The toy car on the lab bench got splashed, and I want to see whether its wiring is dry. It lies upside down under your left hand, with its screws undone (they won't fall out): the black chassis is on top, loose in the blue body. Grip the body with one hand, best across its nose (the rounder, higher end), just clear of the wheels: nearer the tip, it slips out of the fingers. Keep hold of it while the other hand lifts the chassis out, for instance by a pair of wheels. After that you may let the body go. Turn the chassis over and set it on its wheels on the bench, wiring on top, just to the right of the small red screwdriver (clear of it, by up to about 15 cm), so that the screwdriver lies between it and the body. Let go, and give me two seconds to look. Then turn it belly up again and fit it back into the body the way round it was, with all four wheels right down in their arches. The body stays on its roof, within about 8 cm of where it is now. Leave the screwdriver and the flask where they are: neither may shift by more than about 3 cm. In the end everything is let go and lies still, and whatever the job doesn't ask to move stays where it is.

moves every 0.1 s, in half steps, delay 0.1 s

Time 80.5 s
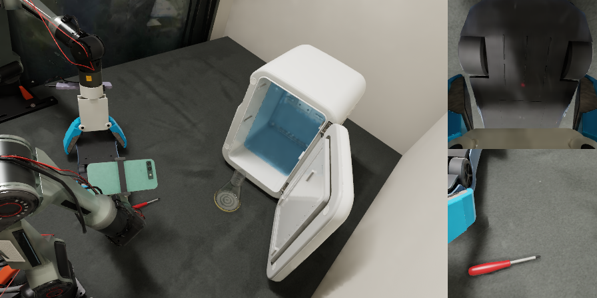C544 R461687383470563572591496541106 L448691412512597481592496539138

L496502500499502502460
L497502498502502501460
L497502498502500501460
L496502500500500500460
hold
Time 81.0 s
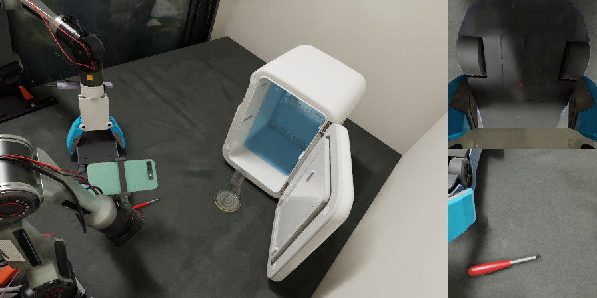C544 R461687383470563572591496541106 L448691412513597480592496539130

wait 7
L500498500
L500496500
L500488500
L499480502
L499470502499500497490
L501462503498502496490
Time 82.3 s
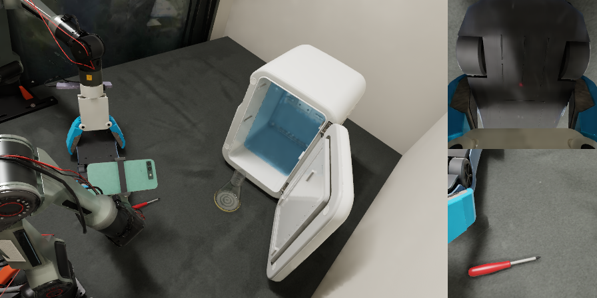C544 R461686383470563572591497541106 L448691412513597480592496539130

L502460504497502493490
R506504499 L505460503498502492490
R508506498 L509464501498502492490
R509508496 L509470501497502493490
R509510496 L512472500497502493490
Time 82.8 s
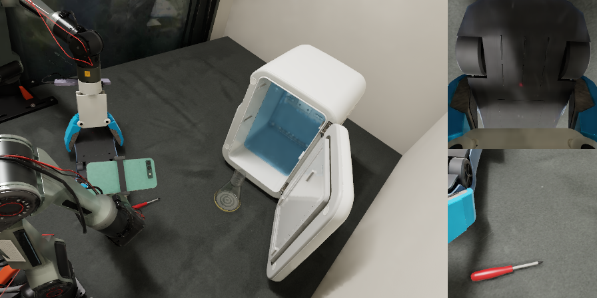C544 R460685383469561573591497542106 L447689412512597480592496540130

R509510496 L512472500498502492490
R509508496 L510472499498502492490
R509508496 L510474499499502494490
R507506497 L510482499
R496496502503494495490 L506494499
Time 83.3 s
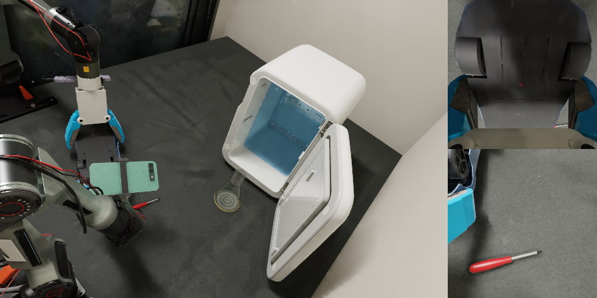C544 R462687383471563572593500538105 L447686413515597479592494539129

R492494502503492495490
R492494502503494495490 L501504498
R492494502505494496490 L501504498
R493494503504494498490 L503504499
R492494502 L503504499
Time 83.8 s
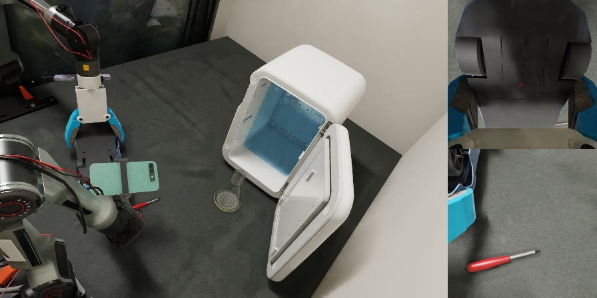C544 R463687383472563572592498538105 L447685413514597479592494538129

R492494502 L503504499
R494494501 L504504498
R494494501 L504504498
R494494501 L503502499
R493494500
R493494500
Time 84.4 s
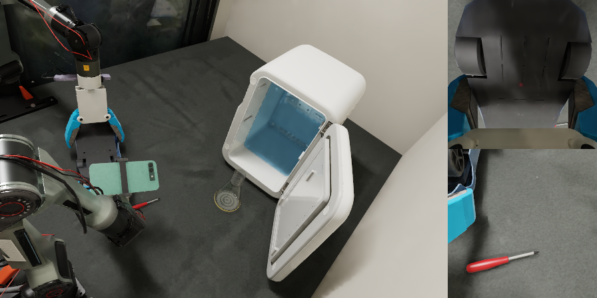C544 R463687383472563572592497539105 L447685413514597479592495539129

R493496500
R494496501
hold
hold
hold
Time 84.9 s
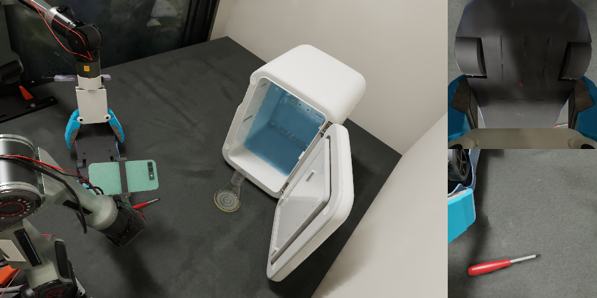C544 R462687383470563572592498540105 L447685413514597480592495539129

L501496498
L502492497498500496490
L503480499497500493490
L503468499496500491490
L500454500494500487490
L502448501494500487490
L501456503496500488490
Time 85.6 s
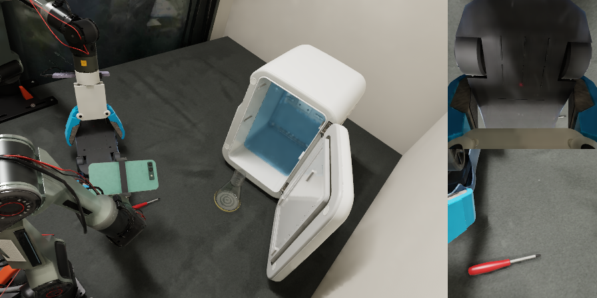C544 R462687383470563572592498540105 L448681413519596478592491539129

L500466500496502491490
L500478500497502493490
L499488502
L499492502
L500494500
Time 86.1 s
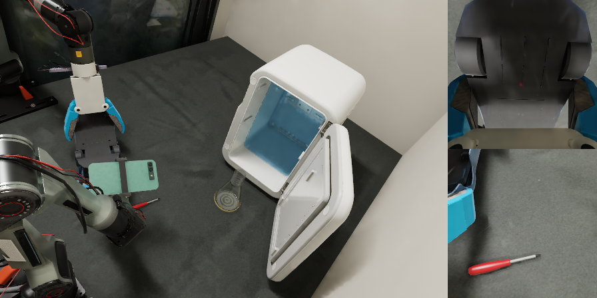C544 R462687383470563572592498540105 L448677413523594476591488539129

L500492500
L500492500
L503494499
L503496499
hold
hold
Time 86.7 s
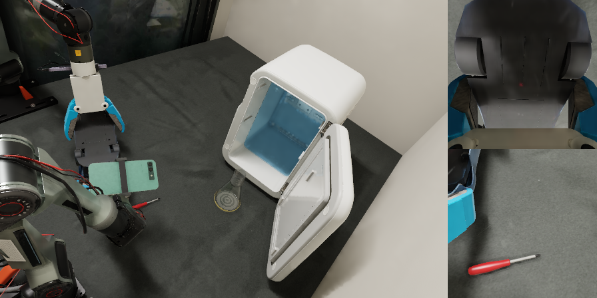C544 R462687383470563572592498540105 L448676413523594475591487538129

hold
R500502500500500500540 L500494500498496496490
R500500500500500500540 L500490500497492493490
R503500499498500499531 L502478501492482486490
R504502498498502499510 L502470504488474478490
R505492496 L504462505483468473490
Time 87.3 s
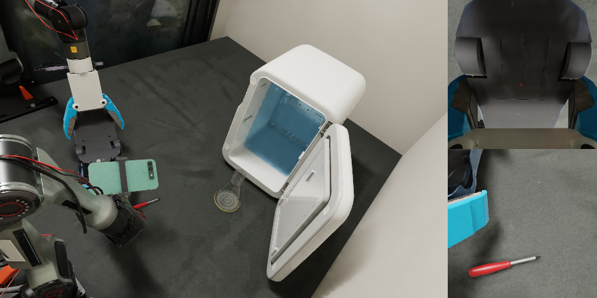C544 R462686383470562573592497540144 L448674413530592474588484544129

R504482493498502496500 L506456506480468471490
R504462490495504497500 L510452504477468469490
R506450487493506496500 L511450502472468469490
R505446491493510500500 L512446500469470469490
R508450495492512505500 L513444498467472470490
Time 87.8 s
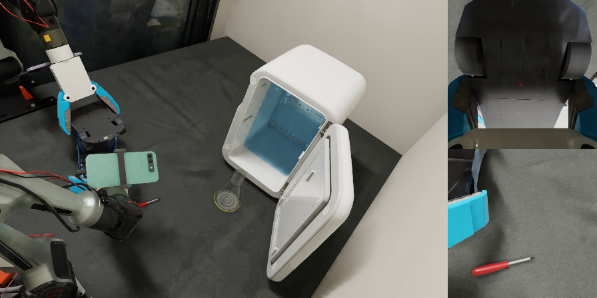C544 R463678383474563573592495538144 L447666413552580469572478566129

R510456506494514510500 L514440497465476469490
R513460513493516515500 L514438497462478470490
R510458518496518518500 L513434494460480470490
R511458521496518518500 L510430492457482471490
R508456521497518520460 L509426489454486472490
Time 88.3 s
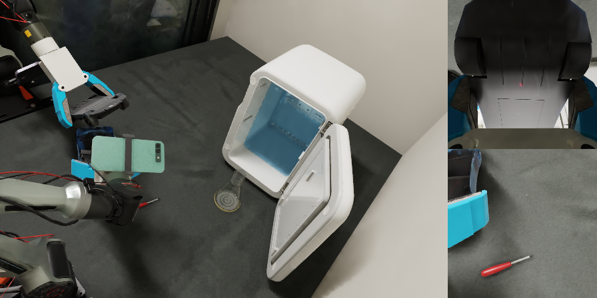C544 R464667385476563574596504528144 L447657414570561463555486582129

R509454524497518520460 L508424486453488473490
R508450526499518521460 L507420485452490475490
R507446528499520521469 L502418485448490477490
R507444528501520522483 L502416485450494478490
R505444529501520522495 L499414486450496478490
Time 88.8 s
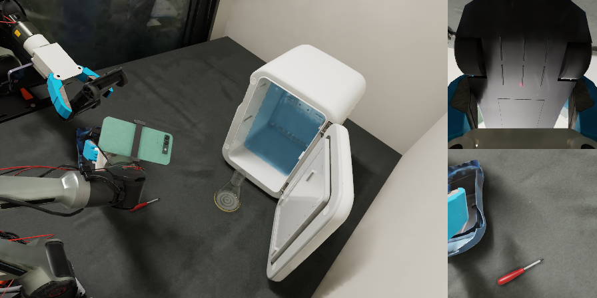C544 R464659389475561575597516519084 L447648413580540456546505588129

R505442529502520523500 L496412483449498480490
R505440529502520523500 L494412482446502481490
R504438528502520523500 L493410481444504484490
R504438528504520521500 L492408483446506485490
R502436527504518521500 L487408480445510487490
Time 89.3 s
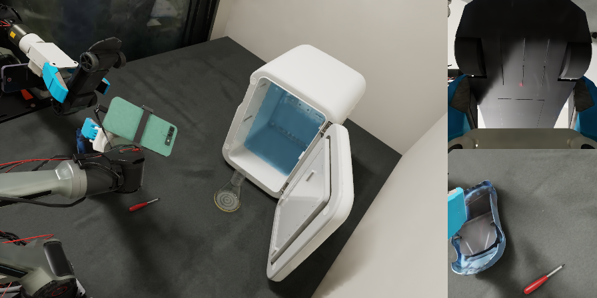C544 R461645394472557578594533509079 L446635411585515449544534583129

R502436527504518524500 L483408478447514486490
R500434526504518524500 L479410477448518489490
R499432525504518524500 L475414473450522490490
R497432524504518524500 L472420466452526494490
R494430525506516525500 L472428466454528498490
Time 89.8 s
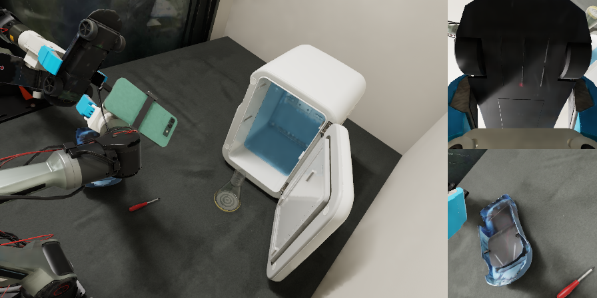C544 R458633398469551580588548503079 L444620411582491443550559563129

R494430522506516525500 L473436467457530502490
R494428522506516525500 L473442467458530503490
R492426521507516528500 L473448464459534505490
R490426520507514528500 L474452465461534506490
R490426517507514528500 L475456468464536509490
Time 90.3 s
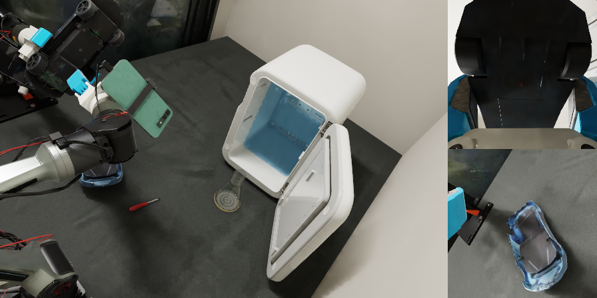C544 R452620400465544582578562500079 L440608407572474436556576532129

R490424517507512528500 L475458468468538511490
R489426514505512526500 L479464473474534508490
R492432514506512525500 L481468477481526505490
R497444512505510519500 L485474482487518502490
R502452513507510516500 L490482487493512500490
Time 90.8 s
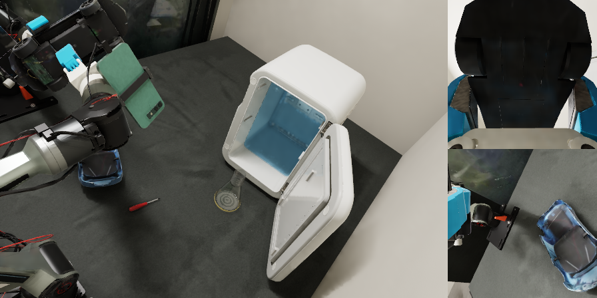C544 R446607401461537584567575498079 L437603404562465429553585505129

R504458512505510515500 L495486490497508498490
R506462513506510513500 L496490491499506497490
R509464512505510510500 L498490492
R510466513506508509500 L498490492
R513472513505508508500 L498490492
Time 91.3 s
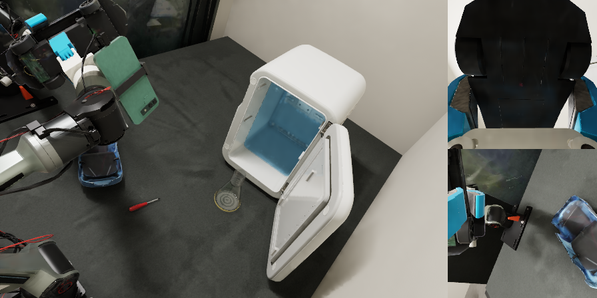C544 R443602400459534585561579498079 L436602403560465428552585502129

R512472512505508508500 L497492493
R509472512504508509500 L498496496
R509474512505508508500
R513478513506508506500
R518482513505510503500
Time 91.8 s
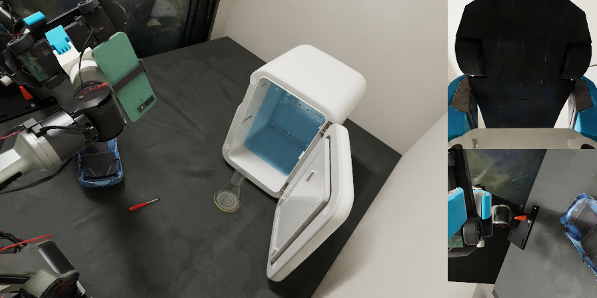C544 R442599400457532585558582498079 L436601402558464427553584501129

R519484514505510503500
R519484514505510503500
R522488514503508502500
R522488514503508502500
R517490510503506502500
